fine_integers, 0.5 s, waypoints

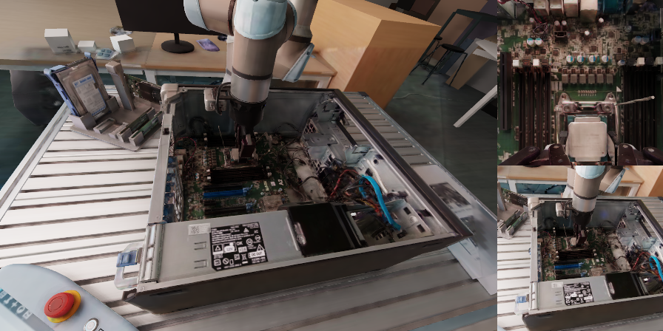R 336 -59 42, 0 0 -100, -100 1 0, 44. Camera 693 -158 410, -63 23 -75, 20 97 13
33579,-5928,4223,22060,-22303,4,4410

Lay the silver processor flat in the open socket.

33587,-5918,3936,22066,-22296,-11,403
